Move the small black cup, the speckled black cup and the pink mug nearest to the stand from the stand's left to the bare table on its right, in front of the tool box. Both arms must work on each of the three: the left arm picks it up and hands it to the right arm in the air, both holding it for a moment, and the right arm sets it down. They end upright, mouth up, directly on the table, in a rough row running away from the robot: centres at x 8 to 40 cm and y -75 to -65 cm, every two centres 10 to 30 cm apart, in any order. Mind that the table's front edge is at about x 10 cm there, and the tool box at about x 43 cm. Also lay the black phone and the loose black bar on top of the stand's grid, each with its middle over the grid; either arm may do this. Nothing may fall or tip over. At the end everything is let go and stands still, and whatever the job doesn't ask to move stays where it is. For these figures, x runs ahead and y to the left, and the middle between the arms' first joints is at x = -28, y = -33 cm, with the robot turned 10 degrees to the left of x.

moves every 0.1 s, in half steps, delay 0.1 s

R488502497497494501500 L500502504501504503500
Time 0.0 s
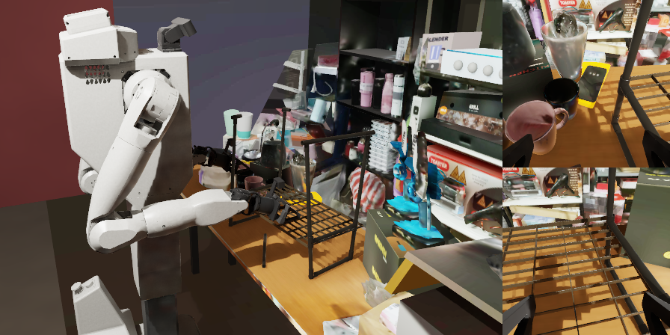C520 R541683645586534537539502408089e392673588 L496682759587534536539499408089e351674693

R475504498498486504500 L502506505501510507500
R448506489494470504483 L503512514504522512491
R425512478488458508483 L503516525508532518491
R411528474484446508476 L501520539511540526484
R406538481483438510487e519432335 L502524542513546531489
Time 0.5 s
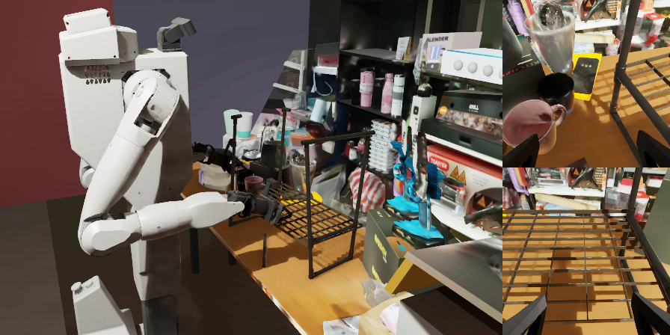C520 R532684643576539552557499418068e391669574 L495685761588541523524503403077e349674705

R415562495482430512483e552438342 L503528545512554533484e491462704
R423584503480424511491e585446351 L502534553514560538491e499444727
R439612512478420512488e622460367 L497540564515566543485e510424749
R447634519477414514494e651472387 L495546574518574546491e523402765
R454646527477412514491e671484410 L494554584520580551488e540384776
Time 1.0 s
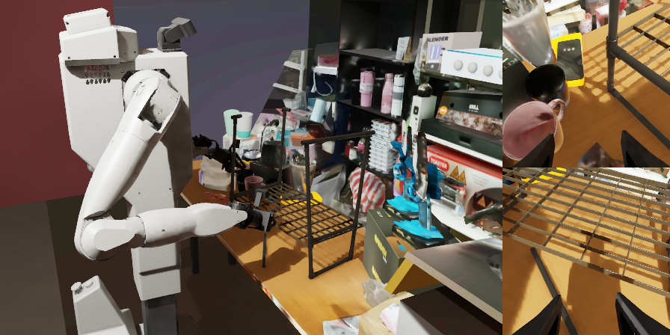C520 R518695644546549574586496448043e401660549 L496689767584555502495511401051e347669734

R469646524476416512494e677494437 L492562594520586556494e560368780
R485612509480436507500e642496459 L489550589519572549500e554382736
R500590504485454505500e612504481 L486550596520570547500e563380719
R516566504490472502500 L485550604520566547500e571382700
R520540510496488500500 L484544597518556540500e566396666
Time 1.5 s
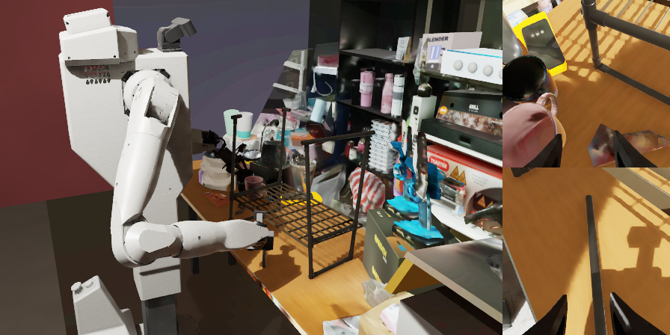C520 R513720648507561579600499492035e426659539 L497697771570569480463512408041e352659760

R511526515 L485534589517546533500e558414632
R504516510 L488518577513530525500e544434594
R501514509 L495504559512516513500e528458557
R497508507 L503496529507504503500
R493504506 L506496502
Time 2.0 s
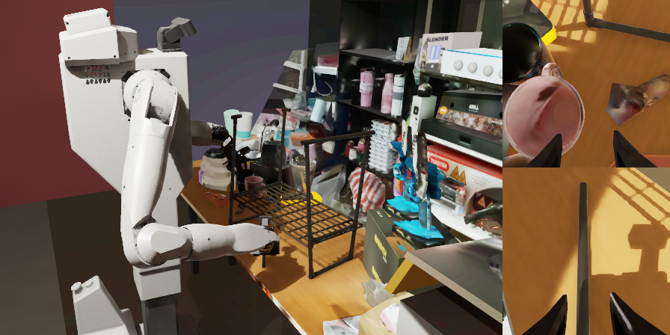C520 R516724649504563578600499495035e432661541 L494703783551581472440509420041e360647780

R493500506 L499506491
R494500504 L499504493
R494500504 L500502496
R494500504
R494500504
R497502503
hold
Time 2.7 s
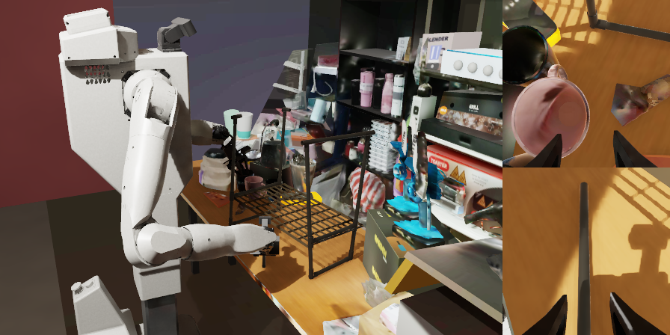C520 R516725650504562578600499496035e432662542 L495702784552581473440511421041e361647780

hold
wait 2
R499502502 L503504499
R500504504 L505508498
R499508513 L511520494500500500495
R501510518 L518526494500500500495
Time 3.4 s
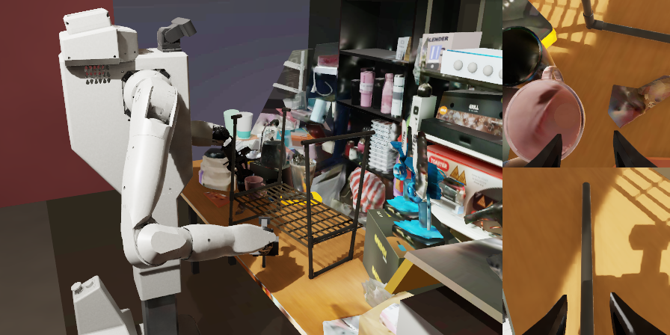C520 R515725651503562578600500496035e432662543 L495704782551581472440510421041e361648780

R503514525 L526532495500500500494
R504520528 L531534493
R506522528 L528528494501500498495
R506524528 L524522495
R506522522 L515514500
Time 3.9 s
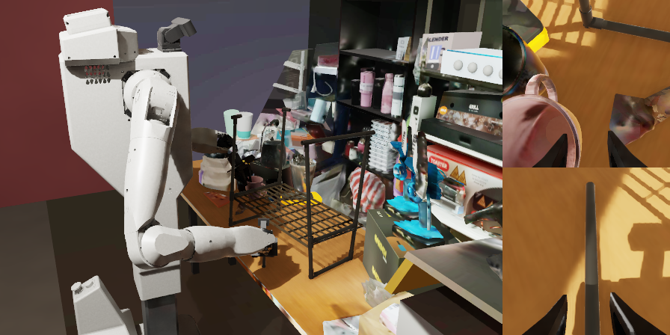C520 R514730657503562578600500497035e433666547 L500712779550582471439509421031e366652777

R507520514 L512508503
R506512507 L507502505501498498470
R506508502 L505500504501498498470
R504504502501500498464 L501500503500500500483
R504502500501500498464 L498502499499502502491
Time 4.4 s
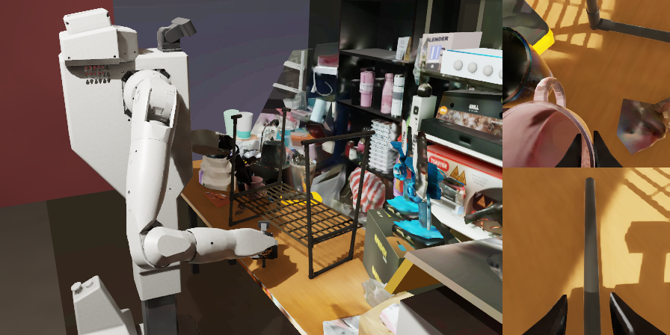C520 R515734659503562579600500496028e433668550 L502713780552581473440511421010e368654776

R503500499500502500478 L496502498499502502491
R503500499500502500487 L498502499499500502491
R503500499500500500487
R502500501500500500487
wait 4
R492492492 L489492495
R482484486 L482482492
R451466467 L457456482
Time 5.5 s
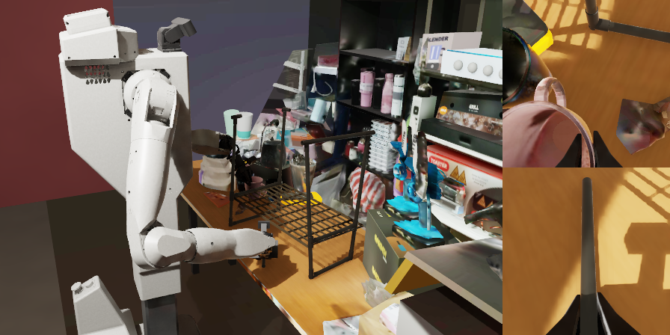C520 R515733660503561579600500496013e433667549 L501713779551581472440510421009e367653777

R431458452 L440440482
R441470459 L456450492
R442464461 L453468483503506497492
R462462471 L459474479504508495492
R452442469 L447470465504510495492
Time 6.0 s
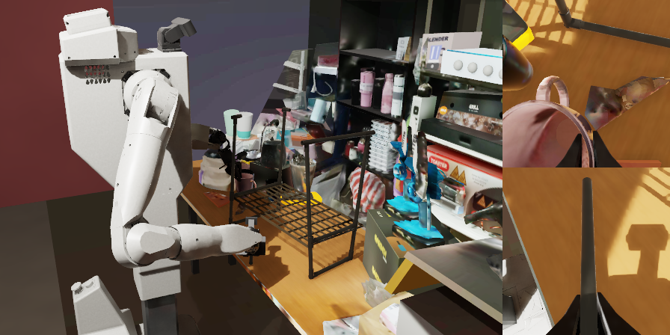C520 R503724652503562579600500496013e424659540 L489705774549582470438508422009e355647778

R454458470 L447478467503508499492
R470418479 L444480464503510499492
R484440491 L448486463503512497492
R494406500 L447484461502514494492
R498440499 L451486462502512496492
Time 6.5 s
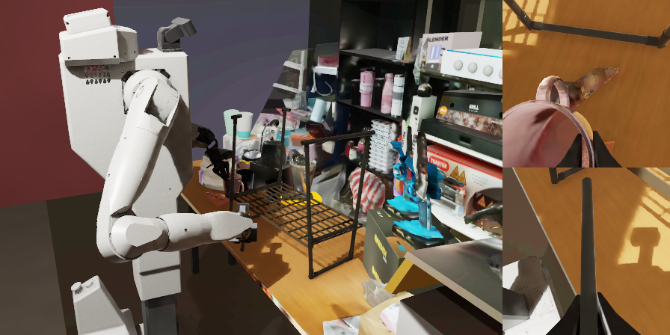C520 R497709647504562579600500495013e419651531 L475702764546582466432508427009e343639778

R513426510501502498490 L448486459503512497492
R511460509 L450488458503512499492
R526434515500506500490 L429484442502518496492
R562450528500514500490 L418484416502524496492
R564468529501514498490 L441482433503518497492e453468483
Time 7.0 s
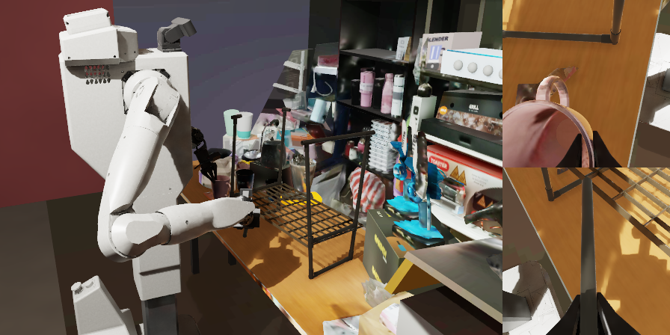C520 R501696648506563577600500492013e421650530 L462700754543582461425508435009e333631776

R582486536503518497490 L432482407502522496492e451470478
R558496528502516501490 L456486434499516497492
R585500540502522501490 L469488418499518497492
R618496551503528499490 L478486396502522496492e498506495
R646500560503536499490e565578609 L500478370503526493492e522528500
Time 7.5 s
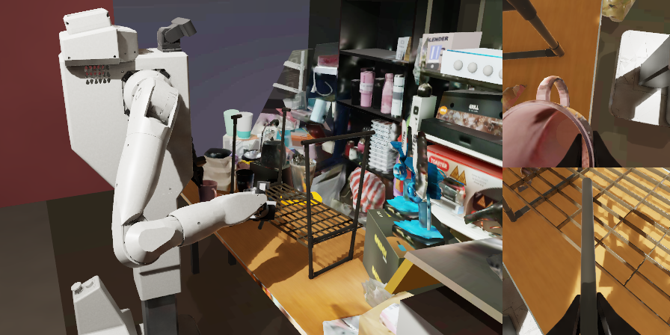C520 R518693655519563576597499477013e428661541 L448700735535582455415507447009e326626774

R656498569503538497490e572578625 L519476361500524494492
R632510563503530499490e563562610 L541480400504518491492
R585506546503518499490e545540575 L554478421505514489492e556568495
R565516536501512498490e535526558 L553480418502514490492e558576485
R532510517 L551480419502512490492e557576478
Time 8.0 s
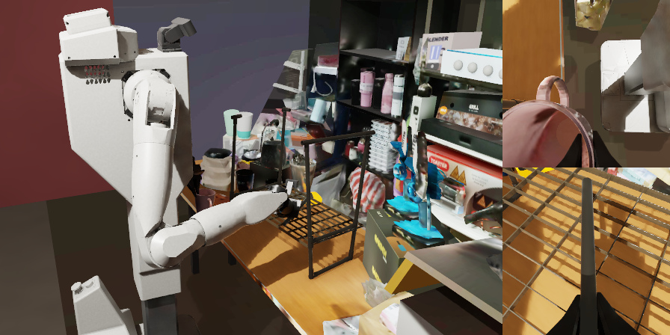C520 R543695666535561571590499457013e439673560 L448699710527582450408507461009e333635773

R516518509 L554482416501512492492e563580472
R505510504 L554480427502510490492e561574473
R506516507 L564480407502514490492e580592459
R506514507 L568480405500514489492
R506510507 L566482402499514491492e589588448
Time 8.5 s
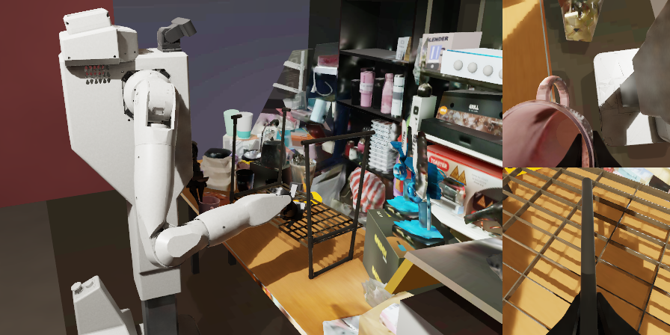C520 R546699667535562570589499455013e441674563 L453699693522583448405507471009e343649768

R503502503 L558482427499510491492e571568458
L548480453499504491492e551546467
L535484482501500492492
L524490495502500494492
L515492500
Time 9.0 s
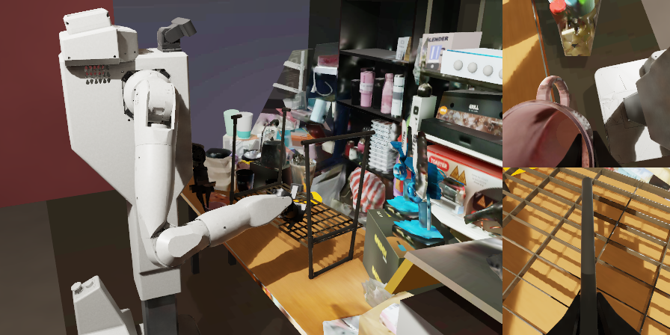C520 R547701668536562570589499455013e442674564 L461698676519581445403508479009e356662759

L514492503500498494492
L514490503500498494492
L512490503500498494492
L512490503
L510490502
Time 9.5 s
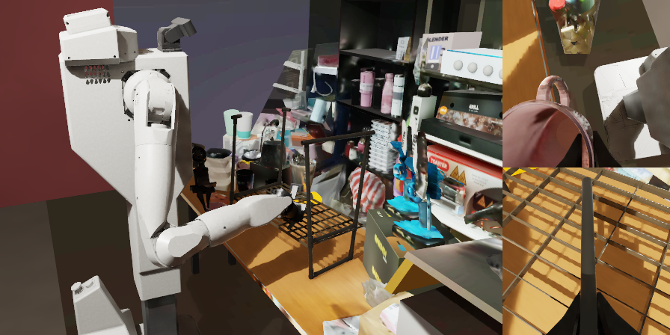C520 R547701668536562570589499455013e442674564 L461698677518582446403508479009e357662760

L508492501
L504494500
L504498500
L502498501
hold
hold
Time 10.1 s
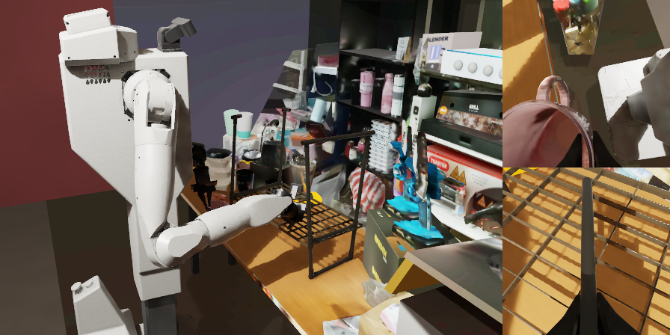C520 R547701668536562570589499455013e442675564 L462697677521582446403510478009e357662759

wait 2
R500500500500500500514
R500500500500500500507
R500496500500500500513
R500494500500500500506
R498486495499500502508
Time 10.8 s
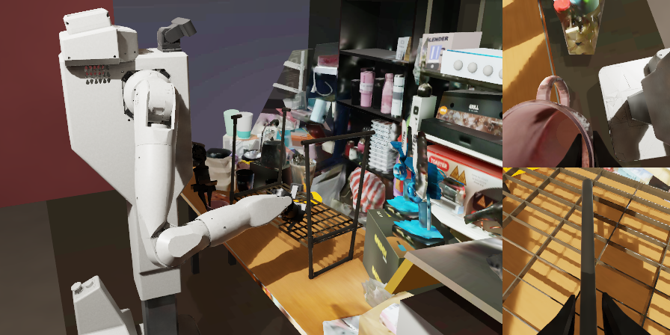C520 R547700668536562570589499455024e442674564 L462697677521582446403510478009e357662759

R496474490
R482450482499496502509
R472432473497494501507
R434448486490476504505
R400472506484460508500
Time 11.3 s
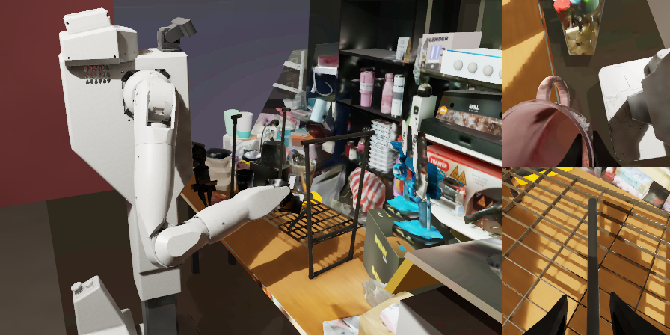C520 R545691667535561571590499457035e442673561 L462697677521582446403510478009e357662759

R378490517478448511500
R380490518477446508500e586438427
R387488516476444505500e601438444
R385486517474442505500e608442464
R382486523476446505500
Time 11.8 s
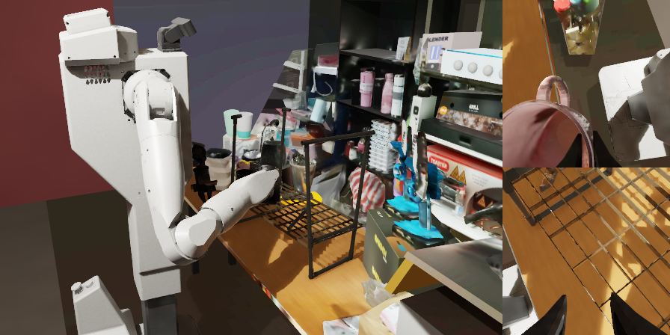C520 R512688672495575566600505502036e457661546 L462697677521582446403510478009e357662759

R385486528479450504500
R392492536486466503500
R409498538491480501500e522512531
R442498530498492499500
R464500520
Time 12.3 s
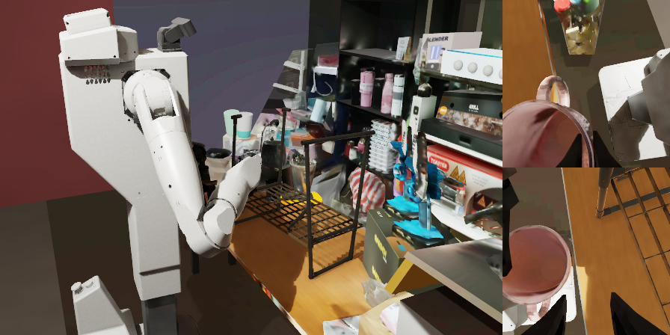C520 R487687680476582552595509530036e471658548 L462697677521582446403510478009e357662759

R484502508
R492504503
R496504498
R496502498
hold
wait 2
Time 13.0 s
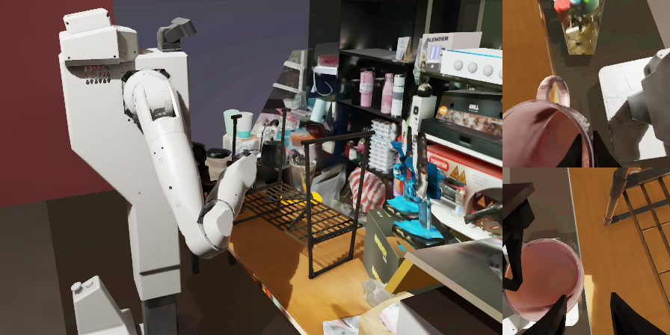C520 R484687682475582552595509530036e470660550 L462697677521582446403510478009e357662759

R496506500
R495510502
R489520511
R485528515
R481538520499500502495
